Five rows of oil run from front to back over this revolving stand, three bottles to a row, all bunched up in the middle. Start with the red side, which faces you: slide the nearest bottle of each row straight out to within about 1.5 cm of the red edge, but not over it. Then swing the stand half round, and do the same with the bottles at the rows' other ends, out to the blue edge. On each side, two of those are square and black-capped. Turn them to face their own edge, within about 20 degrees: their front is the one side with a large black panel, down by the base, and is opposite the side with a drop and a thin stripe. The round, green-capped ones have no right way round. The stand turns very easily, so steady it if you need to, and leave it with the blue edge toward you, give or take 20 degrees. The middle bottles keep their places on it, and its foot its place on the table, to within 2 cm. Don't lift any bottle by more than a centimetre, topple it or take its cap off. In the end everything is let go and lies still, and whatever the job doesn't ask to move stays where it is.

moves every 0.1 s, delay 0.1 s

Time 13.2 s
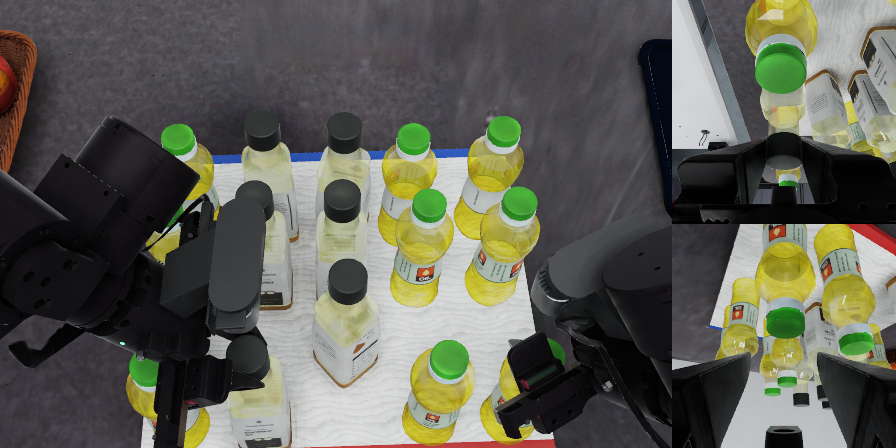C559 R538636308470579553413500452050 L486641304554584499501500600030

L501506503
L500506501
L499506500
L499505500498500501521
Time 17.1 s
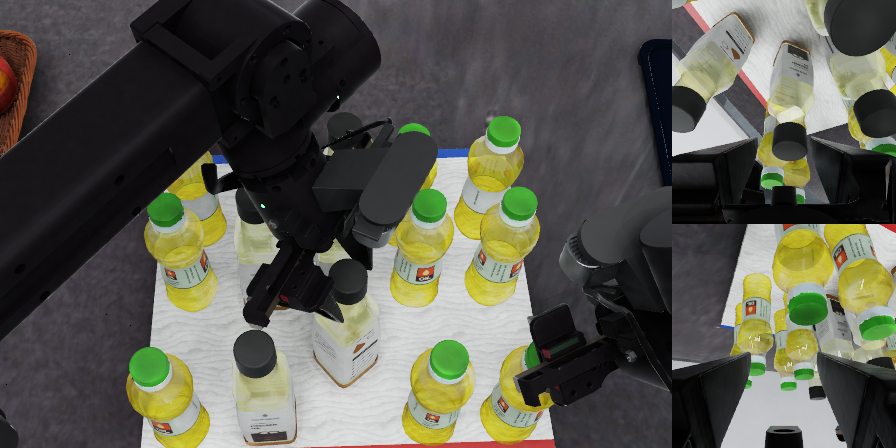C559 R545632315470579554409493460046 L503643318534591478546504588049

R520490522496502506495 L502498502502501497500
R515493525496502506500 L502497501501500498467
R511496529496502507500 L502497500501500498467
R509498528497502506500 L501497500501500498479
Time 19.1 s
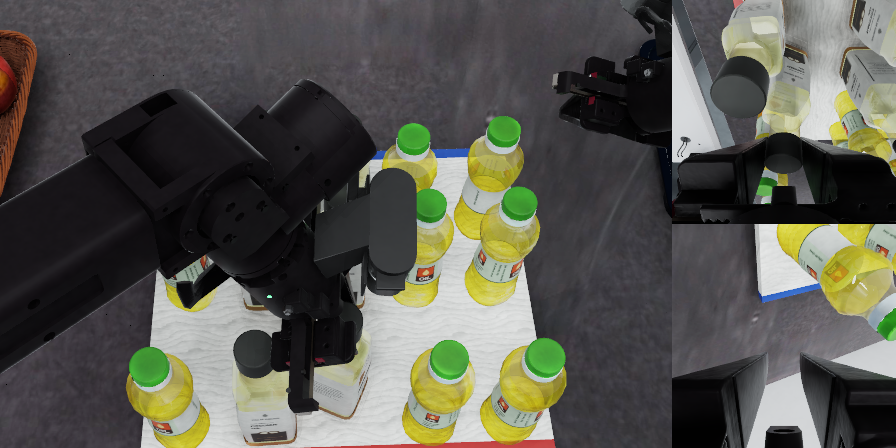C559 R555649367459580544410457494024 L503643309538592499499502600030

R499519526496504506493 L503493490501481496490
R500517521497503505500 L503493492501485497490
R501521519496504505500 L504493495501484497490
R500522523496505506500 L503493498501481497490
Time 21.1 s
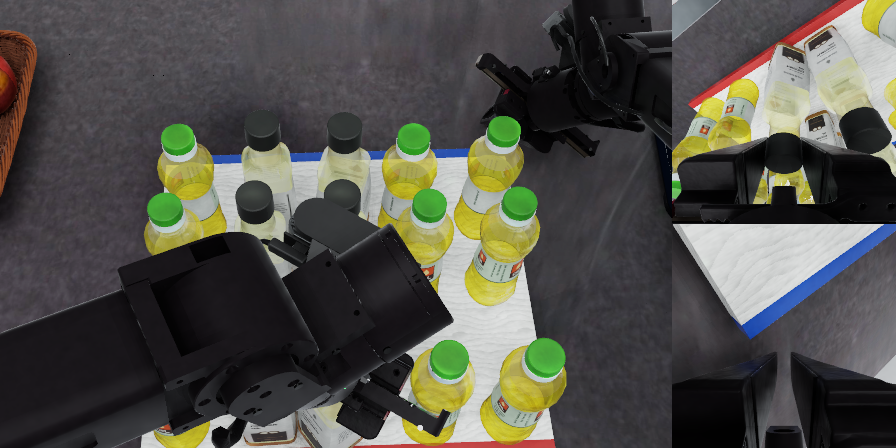C559 R541681390450578538424440525010 L502643304517593533411500545030

R492511500498501501490 L500493506504482498490
R494512499497501501490 L499493506504479498490
R496511499497501501500 L499493507504483498490
R498507500 L499493507504482499490
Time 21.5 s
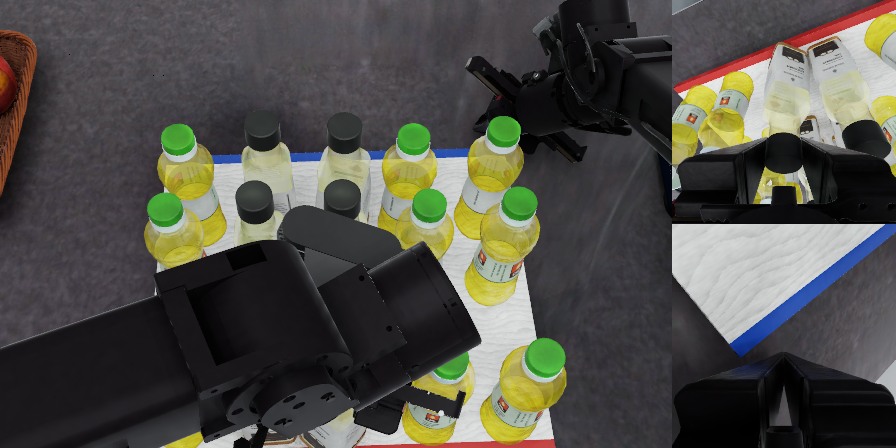C559 R539682390450578537425439528000 L502643303510593536404500527030

R500506500 L499493506504480499490
R500506499 L498493506504476499490
R500506499 L497493506504475499490
R500506499 L496493506505475499490
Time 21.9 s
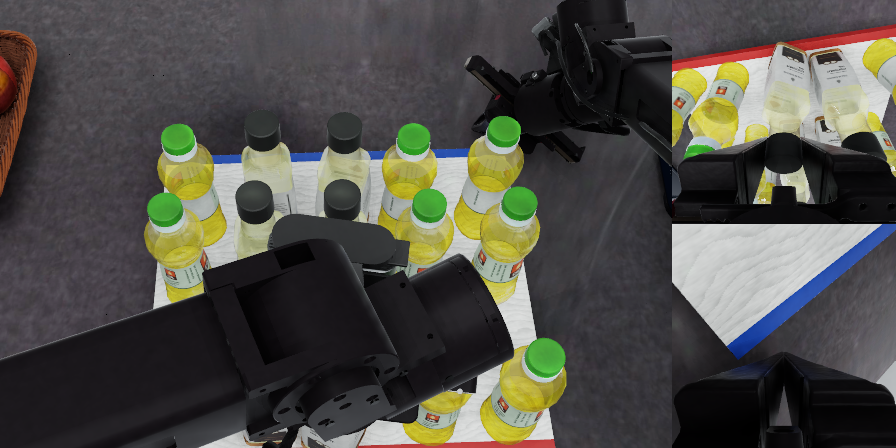C559 R539683390450578537426439528000 L502643303499593538400499501030

R500505499 L496493505505476499490
R500503499 L496493506505475499490
L497493506504475500490
L498493506504478500490
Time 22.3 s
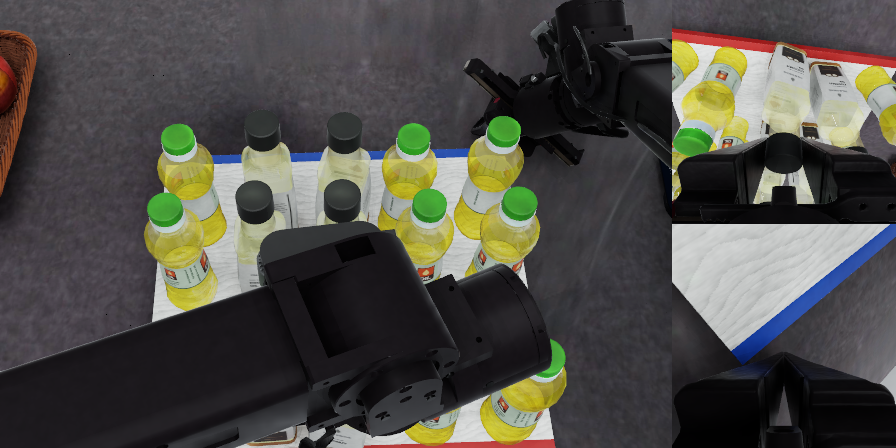C559 R539684390450579536426439528000 L502643303489593536404499473030

L498493506505480500490
L498493506505487500490
L497493506505494501490
L496493506505498501490
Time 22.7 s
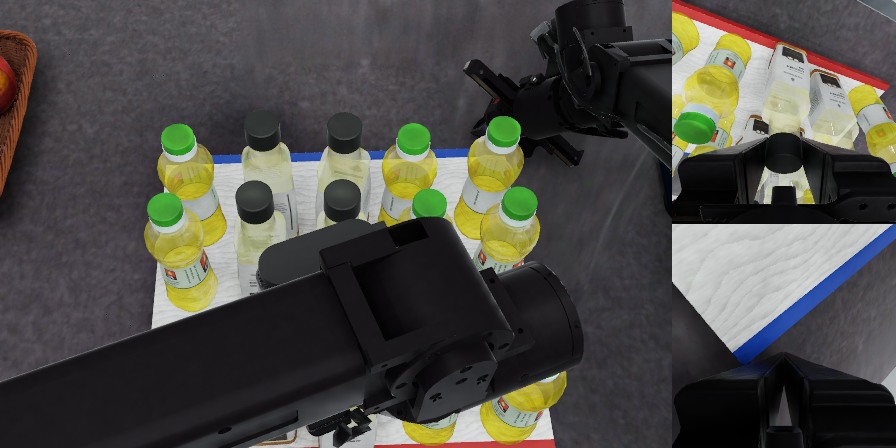C559 R539684390450579536426439528000 L503643303484593534408499460030

L497493506505499501490
L497493506505499501490
L497493506505500501490
L497495505504500500490
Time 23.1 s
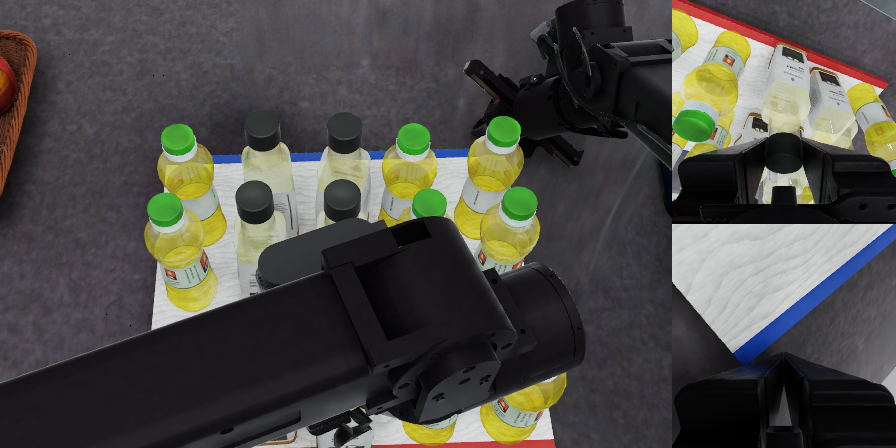C559 R539684390450579536426439528000 L502642304483591537408499460030

L499497503
L500497502
L500498501
hold
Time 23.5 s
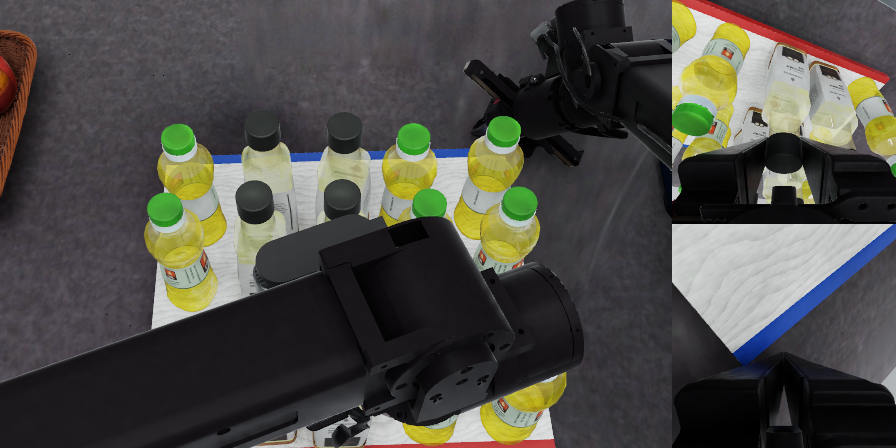C559 R539684390450579536426439528000 L502642305483591538408500460030

hold
hold
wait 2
L504501500
L508501500
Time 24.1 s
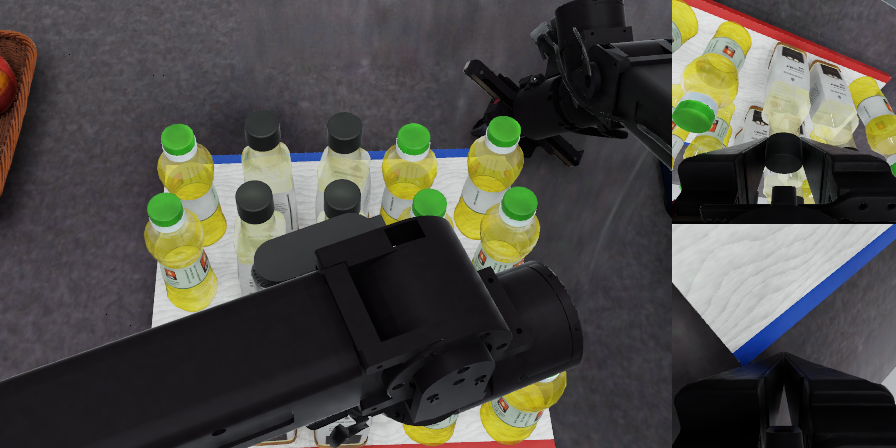C559 R539684390450578536426439528000 L502641305483591538408500460030

L507505500
L502510499
L500509500
L501505500
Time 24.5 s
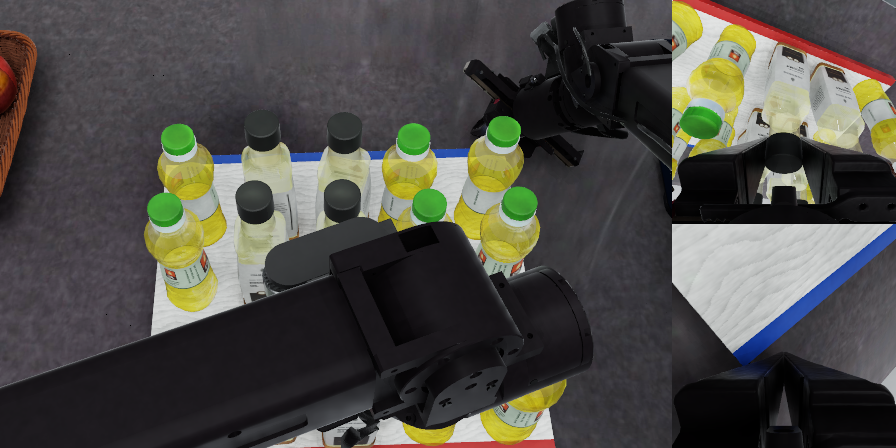C559 R539684390450578536426439528000 L504643305483591539408500460030

L501502500499500500521
L501502500499500500521
L502484500499508500516
L503467498499516500500
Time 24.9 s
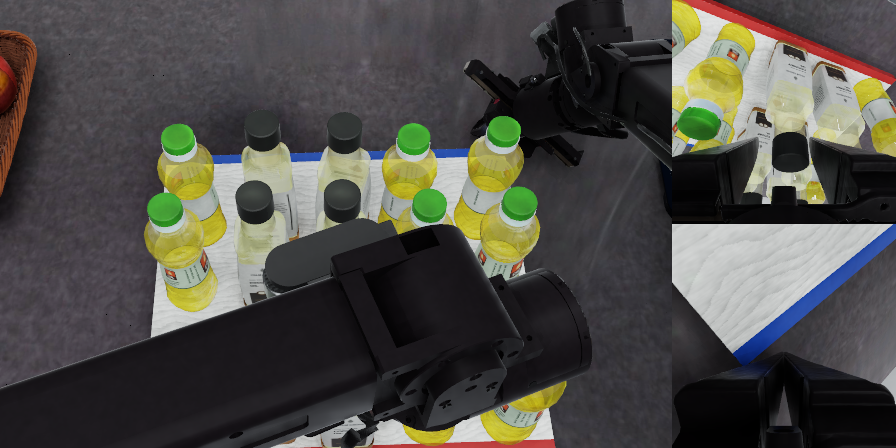C559 R539684390450578536426439528000 L504641305485590540408501462049

L501475498498513501500
L498491497498507502500
L499504497497502503500
L500505497497501502500
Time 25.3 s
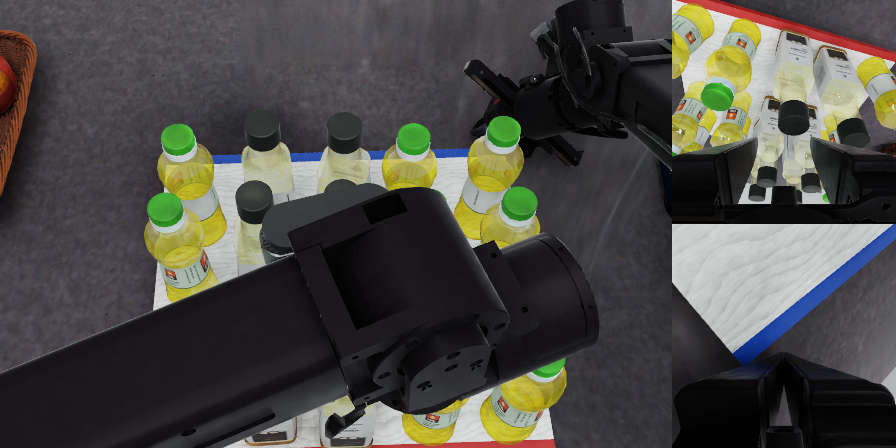C559 R539684390450578536426439528000 L504634306489590542404502471049

L500505498
L501505498
L501504497
L501503498
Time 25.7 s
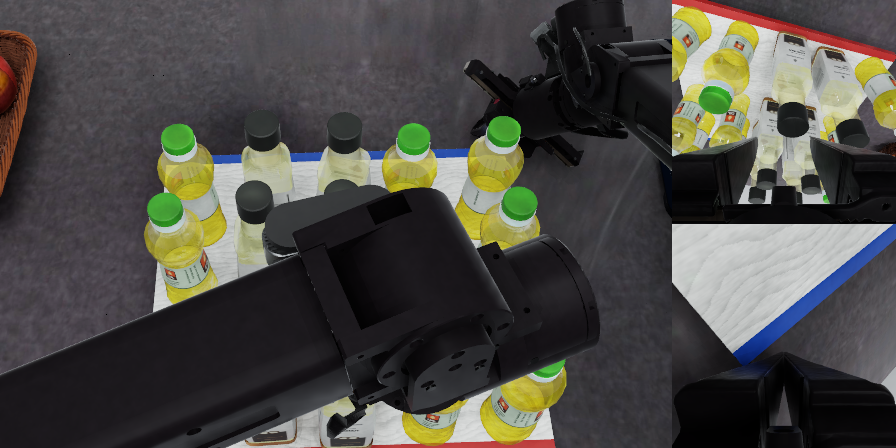C559 R539684390450578536426439528000 L504635305488591540404500472049

hold
hold
hold
hold
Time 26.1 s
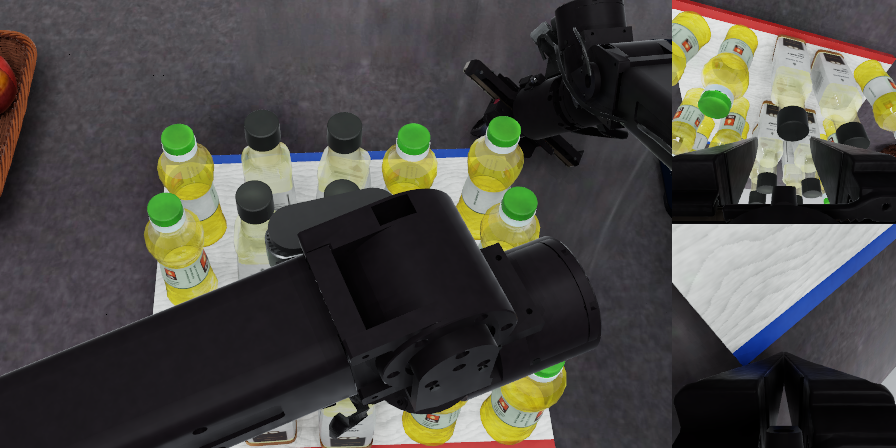C559 R539684390450578537426439528000 L504635305488591540404500473049

R498499493501499501500 L500495500503507501500
R496499487501498503500 L500490500506514501500
R502500483498499499500 L493490505508518501500
R509503482496501495500 L486492509507518500500
R518505474493499493500 L478495514506518499500
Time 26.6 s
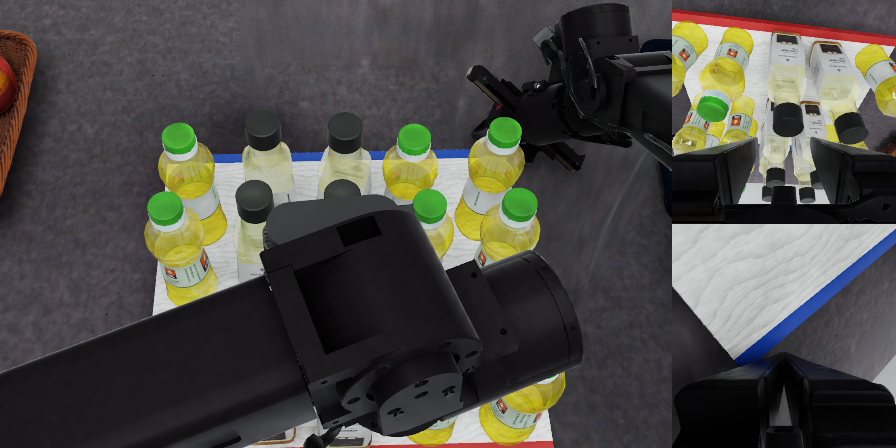C559 R540682387449577538425438526000 L501633305494589545400498491049

R525506466491497494500 L474496517506518498500
R520506470491497496500 L483495513505514498500
R519506468492497495500 L487496510504513498500
R519505465493496494500 L485498509504514498500
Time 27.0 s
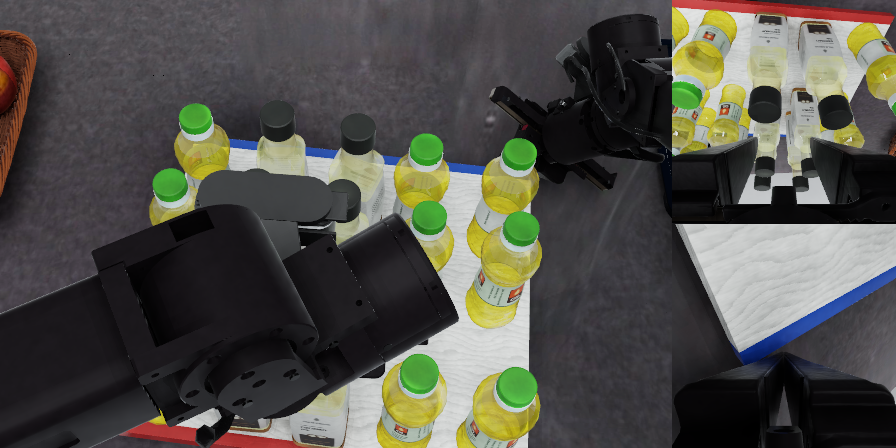C559 R547683378453582531421444527000 L492633309503587549400498509049

R520503462492495494500 L481496511504514498500
R518502459492494495500 L482494511505515497500
R517502458493494495500 L482496511504516497500
R515501461494494496500 L483496511504515497500
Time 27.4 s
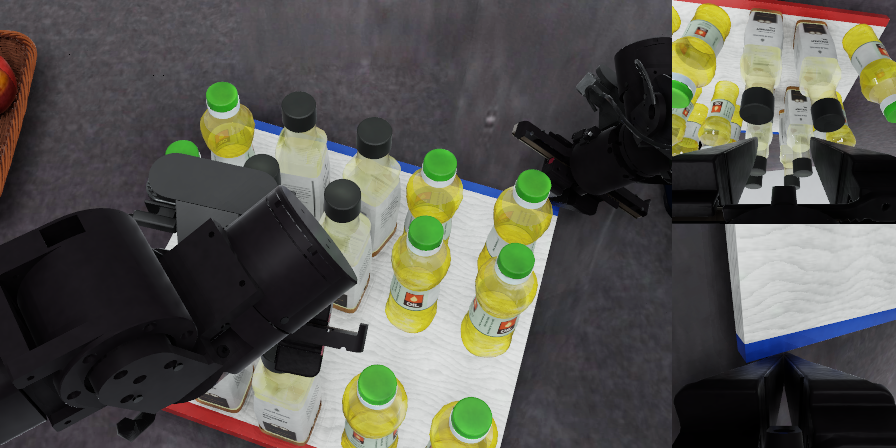C559 R554684365456587522416451525000 L483633313513585550403499526049

R513500461496492498500 L483495511504515497500
R512499460498491500500 L482495511505516497500
R509498462498491501500 L483495510505515497500
R505498461498490502500 L484494510505516497500
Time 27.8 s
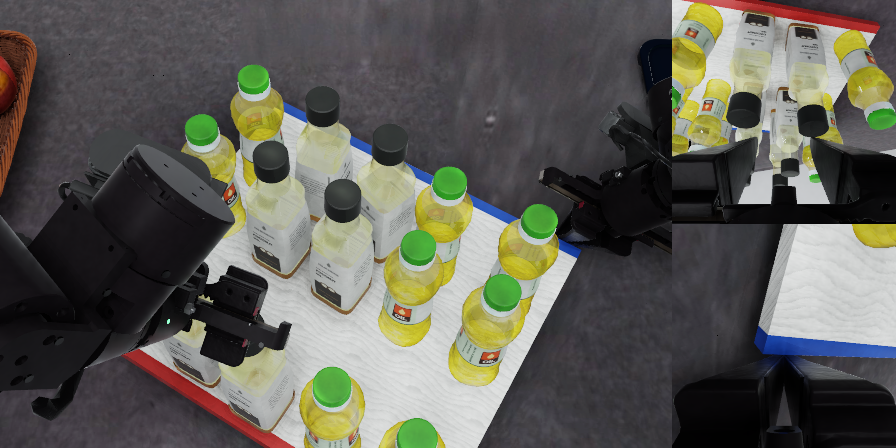C559 R560684351456588516414454519000 L474633317522584550409500541049

R502497459498489502500 L483494511505517497500
R500497460498490502500 L483494510505516497500
R497497459498490503500 L486494509505515496500
R494497458498490503500 L489495508504515496500
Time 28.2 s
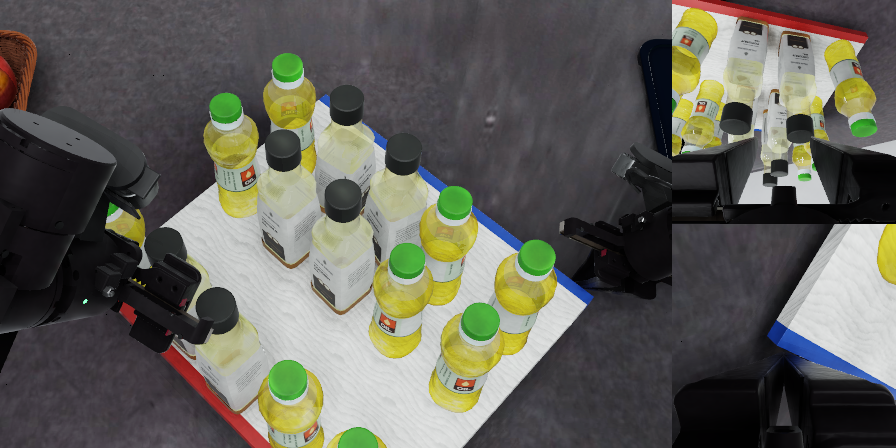C559 R561684338453588510412453509000 L466633320531582547417500556049

R494496460498491503500 L491494507504514496500
R490496460500491503500 L497494504504510497500
R488496460503492503500 L502495501504506498500
R487496463505493502500 L504495500503503498500
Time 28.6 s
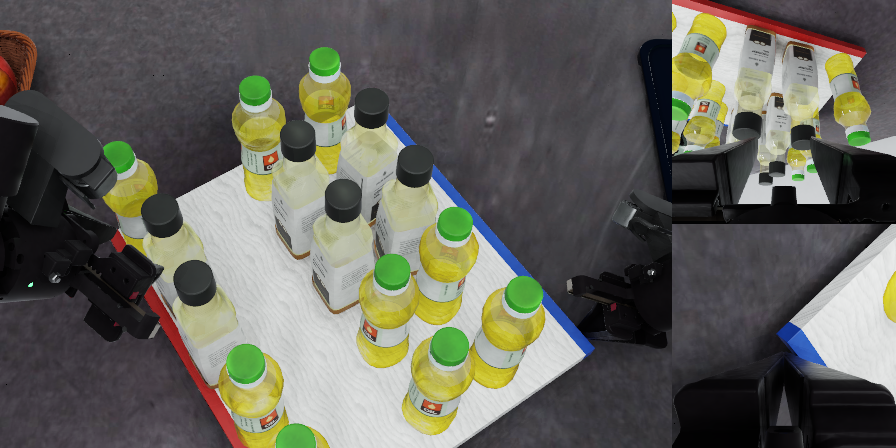C559 R560684323452587506412452500000 L463633322538581544424500565049

R483496465507493502500 L504495501502501497500
R481496466509493502500 L504494501502501497500
R481496469509494502500 L504494501502501497500
R478496470509494502500 L502495501
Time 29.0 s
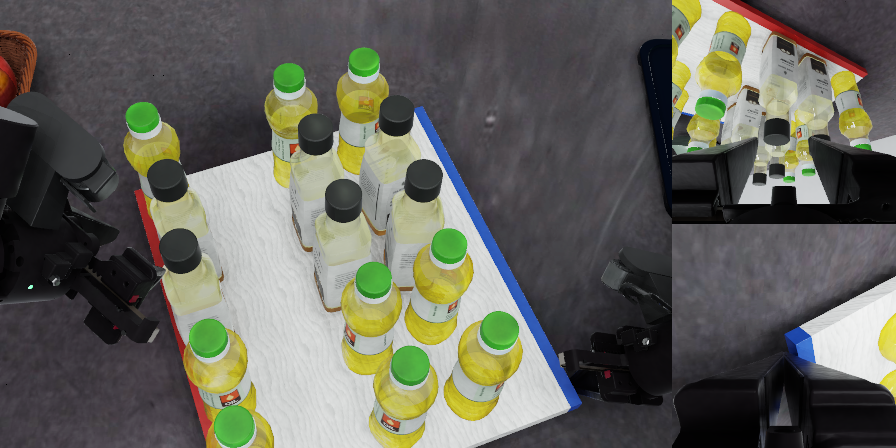C559 R554684310451587510413453487000 L463632322539580545424501566049

R476496470510495501500 L501497501
R477496473510495501500
R475496474509496501500
R473496475510496500500
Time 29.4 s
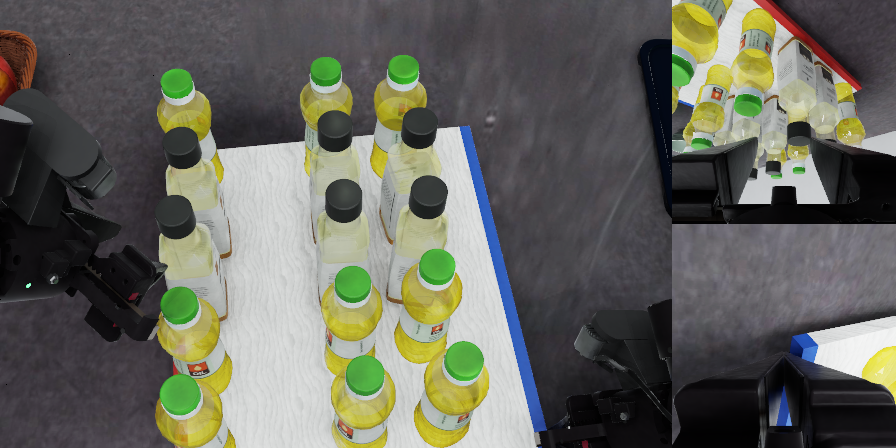C559 R547684299452586517413457475000 L464632322540580545425501566049

R474496478509496501500
R472496479509496501500
R469495482510497500500
R470495484510498500500
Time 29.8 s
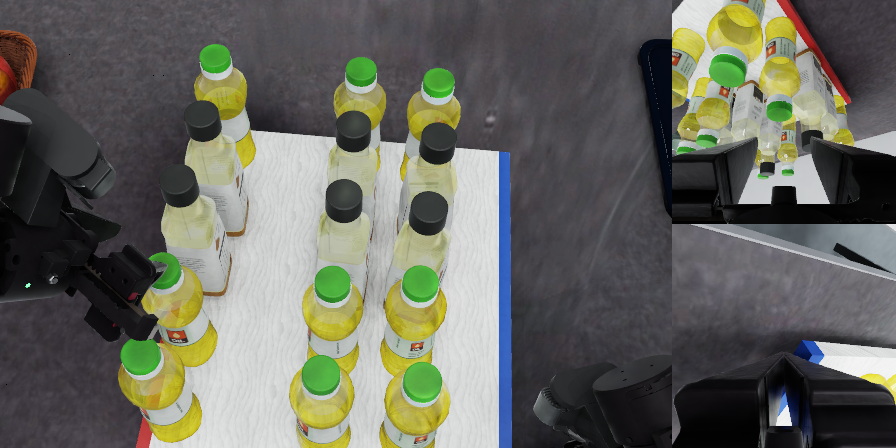C559 R537684289454585523415464463000 L463631322540579545425501566049

R467494486510498501500
R465494488510498499500
R466493490510499500500
R463491494509501501500
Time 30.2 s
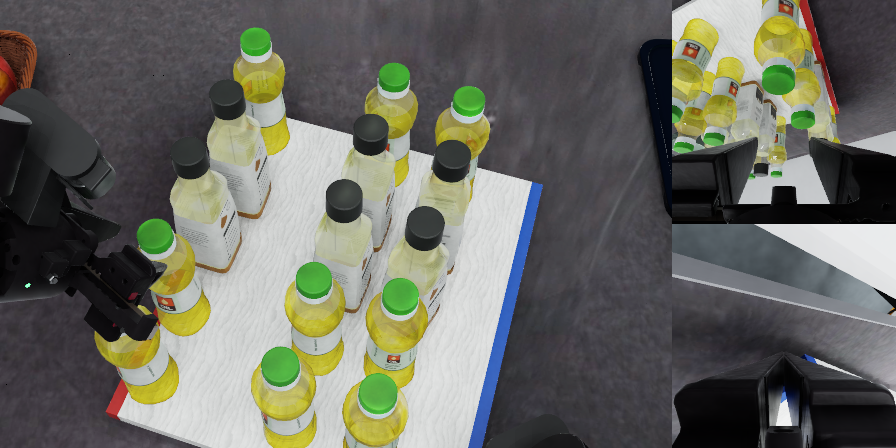C559 R526685281457586529416474453000 L463632322540579545425501566049

R459490496508502502500
R459490497508502503500
R457489500507504504500
R457490501506506503500
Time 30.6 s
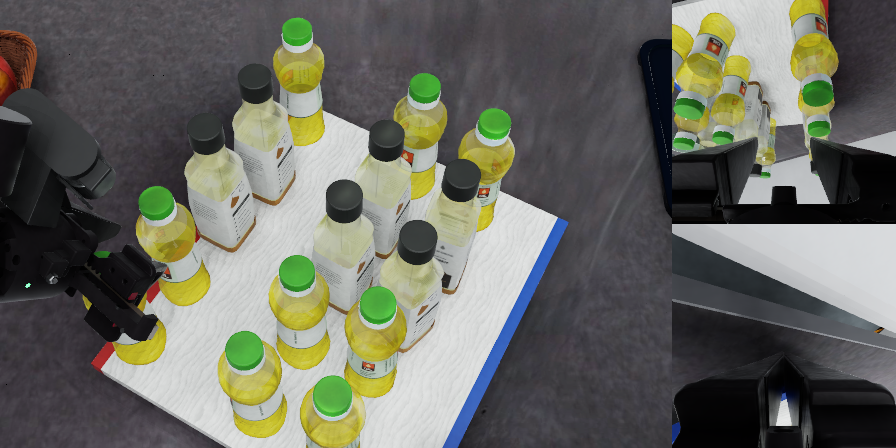C559 R515686278460586533416480450000 L463632322540579545425501566049

R459489503505507504500
R458489506506507504500
R457490508506507504500
R459490509506506503500
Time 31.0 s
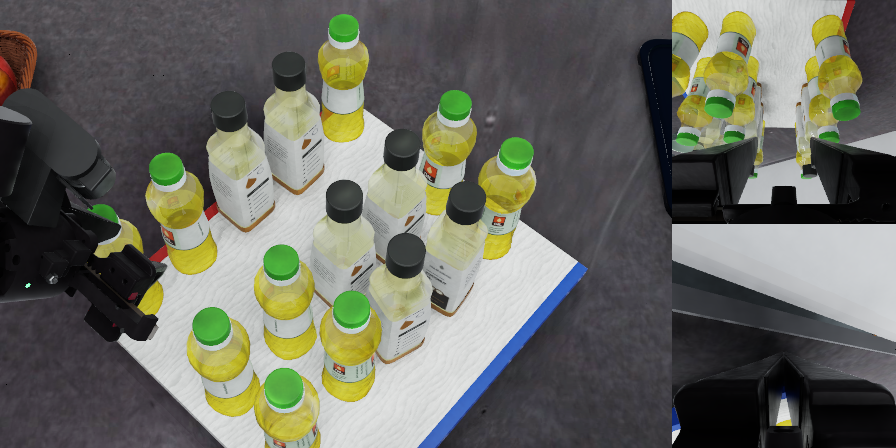C559 R500686277463585538413483453000 L463632322540579545425501566049

R461490512506507503500
R461490515506507502500
R462491515506506501500
R463491518506506501500
